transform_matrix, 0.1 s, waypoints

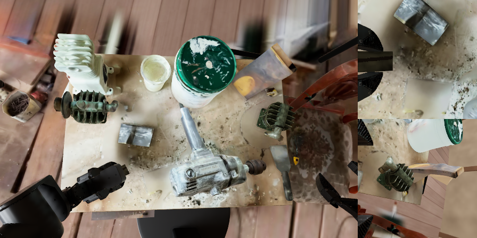R 258 -322 234, 77 25 -59, 29 -96 -3, 105. L 237 313 49, 18 -37 -91, -91 -42 0, 36. Camera 288 199 859, 17 -12 -98, -1 -99 12
right matrix: 0.573 0.287 0.768 0.258 0.149 -0.958 0.246 -0.322 0.806 -0.027 -0.591 0.234; gripper: 0.105
left matrix: 0.386 -0.905 0.176 0.237 -0.826 -0.424 -0.372 0.313 0.411 -0.001 -0.912 0.049; gripper: 0.036

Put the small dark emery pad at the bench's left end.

left matrix: 0.368 -0.914 0.168 0.221 -0.834 -0.405 -0.375 0.331 0.411 -0.002 -0.912 0.035; gripper: 0.000
